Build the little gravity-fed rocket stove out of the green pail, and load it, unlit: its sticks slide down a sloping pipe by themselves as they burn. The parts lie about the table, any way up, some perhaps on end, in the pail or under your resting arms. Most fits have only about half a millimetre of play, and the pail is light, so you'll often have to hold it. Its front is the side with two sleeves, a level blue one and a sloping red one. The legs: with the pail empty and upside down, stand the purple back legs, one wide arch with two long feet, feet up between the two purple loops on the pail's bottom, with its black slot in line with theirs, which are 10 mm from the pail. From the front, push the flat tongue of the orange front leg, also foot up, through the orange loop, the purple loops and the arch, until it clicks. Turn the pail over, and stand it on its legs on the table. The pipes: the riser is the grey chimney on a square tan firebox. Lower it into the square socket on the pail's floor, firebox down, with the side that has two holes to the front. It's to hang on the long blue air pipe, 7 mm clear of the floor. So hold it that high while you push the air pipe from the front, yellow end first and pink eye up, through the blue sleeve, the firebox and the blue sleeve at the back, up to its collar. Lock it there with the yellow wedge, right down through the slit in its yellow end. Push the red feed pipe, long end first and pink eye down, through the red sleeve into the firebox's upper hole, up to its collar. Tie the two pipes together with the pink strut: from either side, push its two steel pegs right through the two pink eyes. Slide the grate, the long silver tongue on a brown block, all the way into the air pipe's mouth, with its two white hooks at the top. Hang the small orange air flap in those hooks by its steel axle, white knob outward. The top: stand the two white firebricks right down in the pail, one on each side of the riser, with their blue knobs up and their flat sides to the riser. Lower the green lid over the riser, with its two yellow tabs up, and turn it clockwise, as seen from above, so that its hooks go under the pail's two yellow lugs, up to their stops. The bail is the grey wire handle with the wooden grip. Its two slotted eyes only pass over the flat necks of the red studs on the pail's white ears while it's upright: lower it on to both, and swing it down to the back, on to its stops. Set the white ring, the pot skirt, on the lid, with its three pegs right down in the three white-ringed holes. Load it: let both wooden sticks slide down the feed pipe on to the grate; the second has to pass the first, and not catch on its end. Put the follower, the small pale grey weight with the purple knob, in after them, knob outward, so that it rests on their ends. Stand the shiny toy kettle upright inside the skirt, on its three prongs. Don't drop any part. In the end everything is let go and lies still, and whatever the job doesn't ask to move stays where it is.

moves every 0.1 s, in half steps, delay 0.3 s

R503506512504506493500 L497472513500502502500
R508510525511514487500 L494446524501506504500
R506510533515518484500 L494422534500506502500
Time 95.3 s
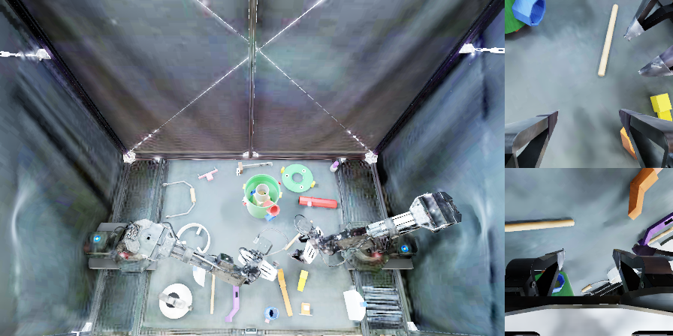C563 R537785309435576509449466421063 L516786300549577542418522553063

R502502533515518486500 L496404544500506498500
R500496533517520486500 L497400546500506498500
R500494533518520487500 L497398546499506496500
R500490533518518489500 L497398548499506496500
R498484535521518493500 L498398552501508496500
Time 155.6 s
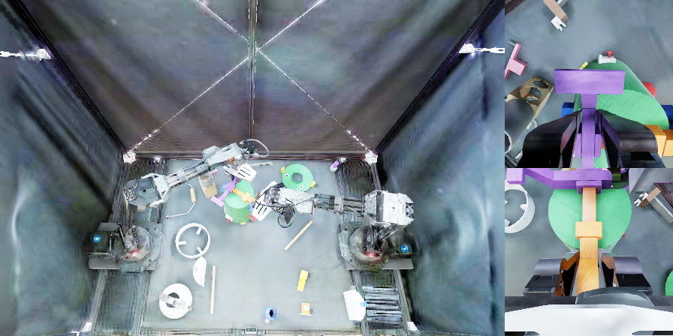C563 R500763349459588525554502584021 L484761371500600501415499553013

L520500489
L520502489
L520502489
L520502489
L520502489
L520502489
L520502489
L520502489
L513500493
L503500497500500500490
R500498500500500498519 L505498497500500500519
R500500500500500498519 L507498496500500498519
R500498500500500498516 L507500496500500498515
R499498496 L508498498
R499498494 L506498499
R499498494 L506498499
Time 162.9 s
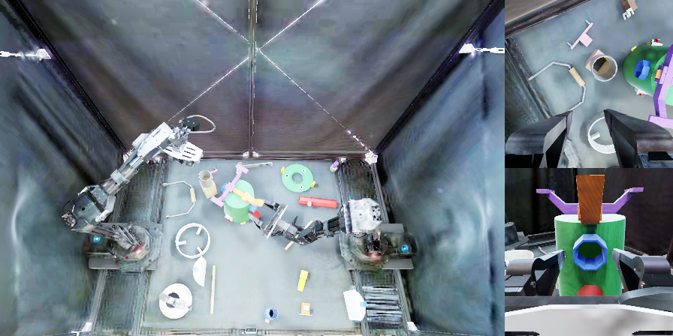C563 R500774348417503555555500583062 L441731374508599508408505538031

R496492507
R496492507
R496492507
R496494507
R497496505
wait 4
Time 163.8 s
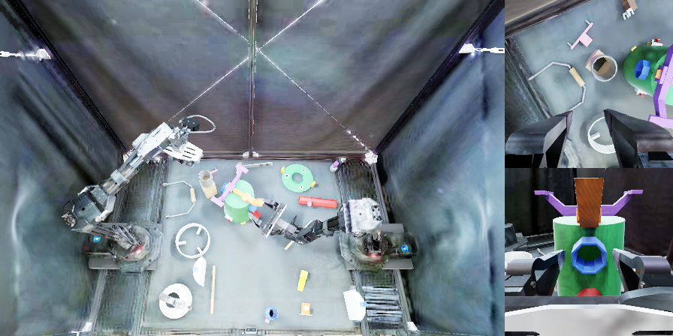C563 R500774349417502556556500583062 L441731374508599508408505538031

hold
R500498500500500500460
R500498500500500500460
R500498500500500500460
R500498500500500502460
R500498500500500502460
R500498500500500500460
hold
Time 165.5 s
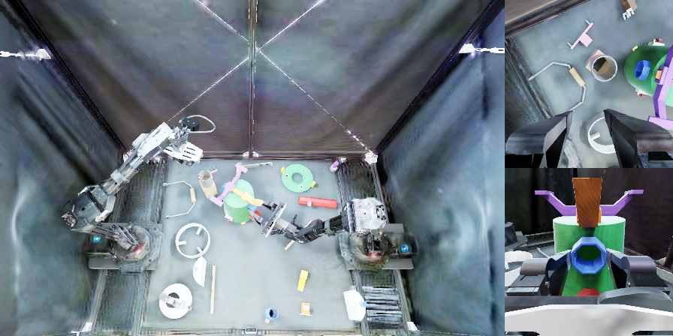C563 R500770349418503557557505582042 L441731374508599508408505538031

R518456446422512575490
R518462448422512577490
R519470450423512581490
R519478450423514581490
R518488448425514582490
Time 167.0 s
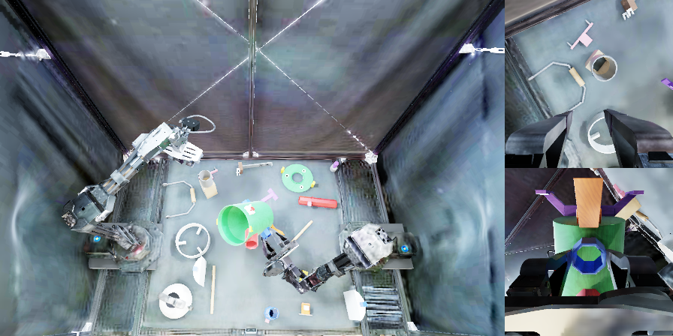C563 R511768318444498583436565459042 L441731374508599508408505538031

R514528464473510550490
R509530477485506532490
R506536482492504525490
R503522489498502515490
R502506491500500508490
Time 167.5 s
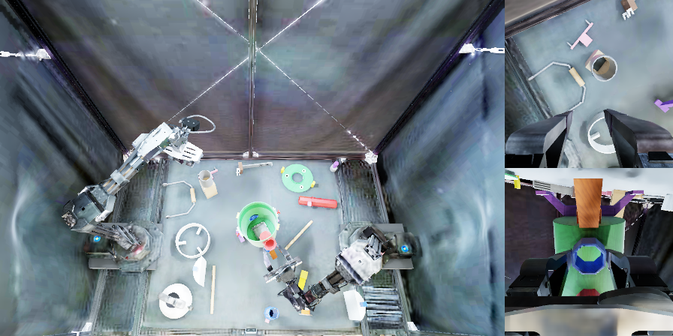C563 R515777309455501589411509455042 L441731374508599508408505538031

R501494494
R501492494
R501492494
R501492494
R501492494
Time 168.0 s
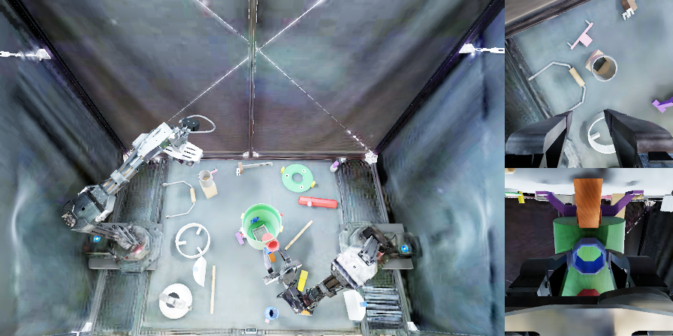C563 R515781309456500590410502456042 L441731374508599508408505538031

R499494494
R499496496
R500496498
hold
hold
R500504498
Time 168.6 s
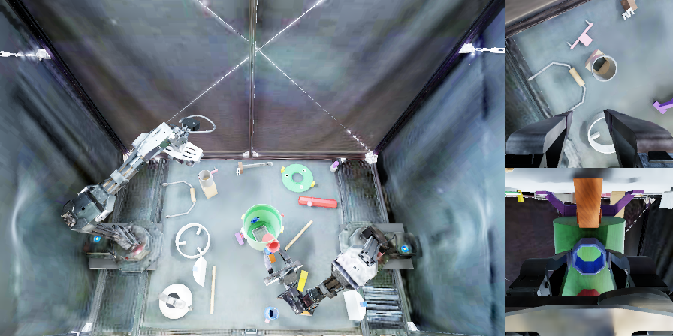C563 R515781308456499590410501456042 L441731374508599508408505538031

R500512498
R500518498
R499518496502502500490
R501514498
R501514498
R502516500
R502514500
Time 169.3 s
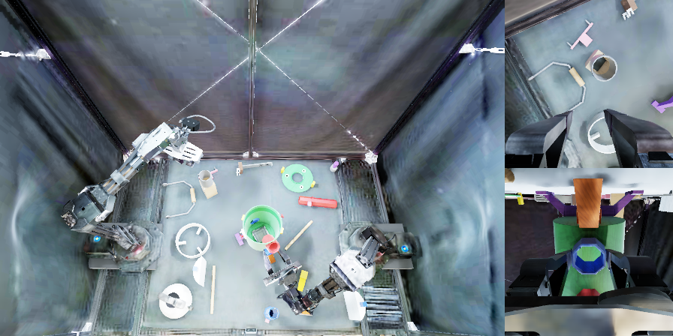C563 R515783308456499590410501456042 L441731374508599508408505538031

R502508500
R502504500
hold
hold
hold
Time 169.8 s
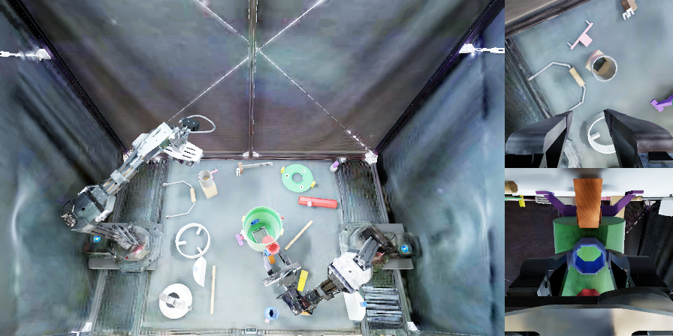C563 R515785307457498590410501457042 L441731374508599508408505538031

R502502500500500502519
R500502500500500502519
R500502500500500500517
hold
R500506500
R500506500
R500506500
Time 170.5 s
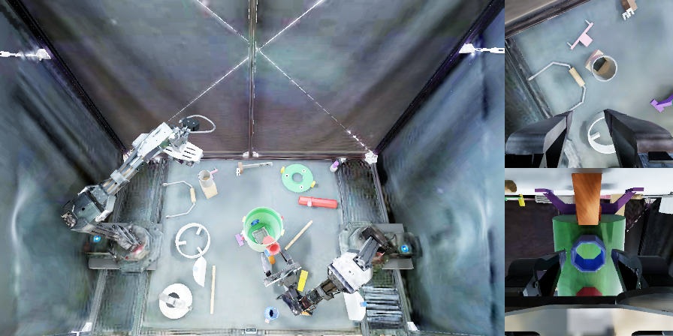C563 R515785307457497590410500457059 L441731374508599508408505538031

R507504488 L515504476501510498532
R514504474 L531508449505520497532
R518502465 L542512428505528495519
R520502466497496497500 L542518422505530497500
R522504472497492495500 L539520424505530497500
R523502478494490493500 L541520426505528497500
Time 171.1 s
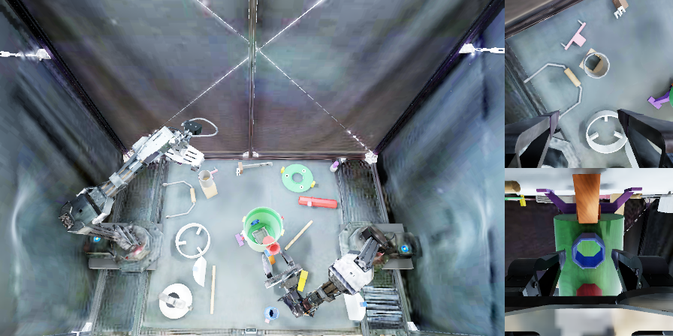C563 R517785305456497590410499456059 L444730369511599510411506545061

R517500486495492495500 L525516453501518498500
R515496494493492496500 L525516451502518500500
R516496498493492496500 L530518445503520497500
R518494498491490496500 L540518426503526497500
R514496499493494498500 L526516448502520500500
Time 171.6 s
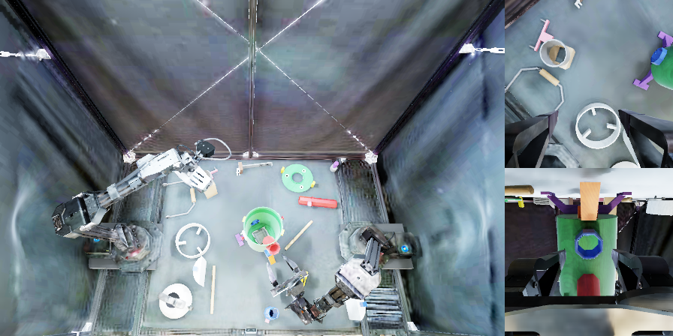C563 R520785298451500587413501451059 L453732354517598511422507562062

R516496498493494496500 L523516451502518500500
R520496499492492494500 L528518446503520497500
R526494498490490492500 L538518429505526495500
R518496500492494494500 L526516448503518497500
R522496499490496494500 L527516450502518500500
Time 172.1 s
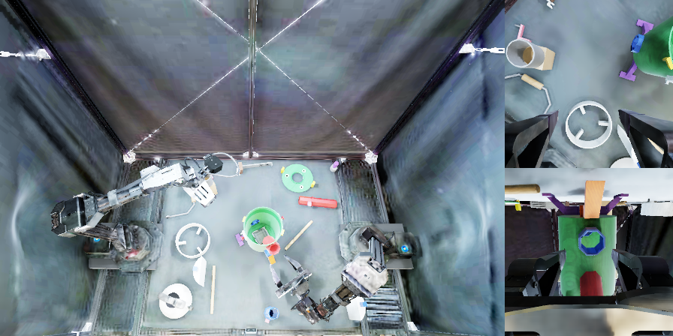C563 R523784297446504584416501446059 L459734342522597510433507573062

R529494501490496492500 L530518447504520499500
R534492498489494490500 L539522431503526497500
R524496498492496494500 L529522450502518500500
R524494498492498494500 L529526450502518501500
R530490497492498492500 L534528444504520499500
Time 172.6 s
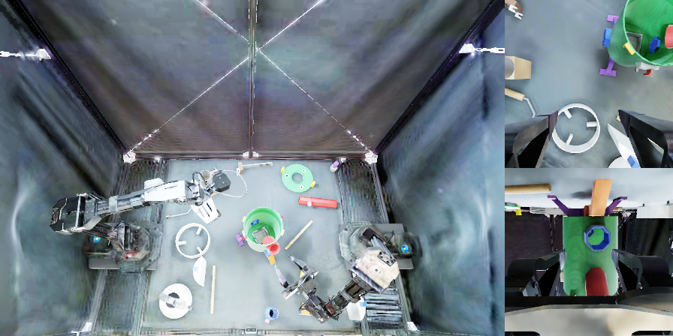C563 R528782296442511581419500442059 L466735329528595509446508584062

R537486493491498490500 L540528428503526497500
R528492495494498493500 L529522450502518500500
R525492494497500495500 L527524452502518501500
R525488492497502495500 L534524446504522499500
R530482487497504495500 L544522429505528497500
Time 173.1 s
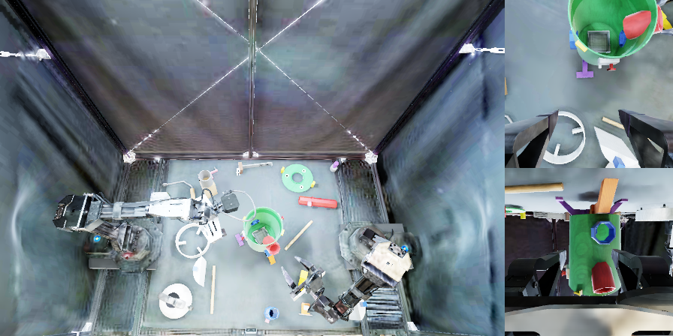C563 R534779294441518579420499440059 L474737315534594505463509592062

R520486491497502495500 L532514447503520497500
R518486487497502497500 L533512449503520495500
R516482482498504499500 L539512443502522493500
R519476475498506499500 L546514429504528493500
R514484482 L534510446503520495500
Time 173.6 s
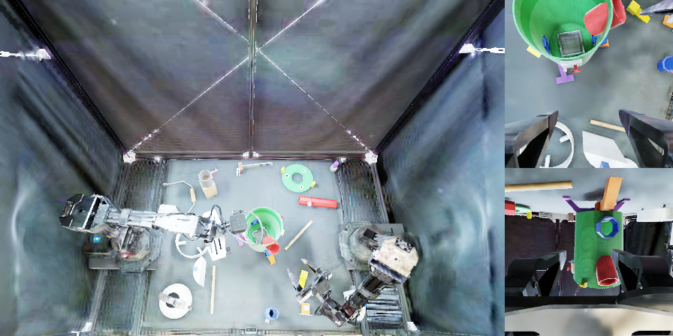C563 R538776292443521579419501441059 L479740304536593502476508597062

R506492492 L534510446503520495500
L539512441503522495500
L544514427502528493500
L532510445503520495500
L532510447501520494500
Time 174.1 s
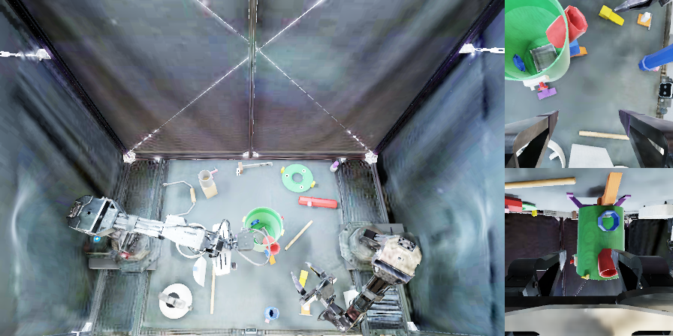C563 R541773289444521581418500443059 L487742292540591497493507600062

L539512439502522493500
L545514425502526491500
L530510445501520496500
L529508443501520494500
L537510439501522494500
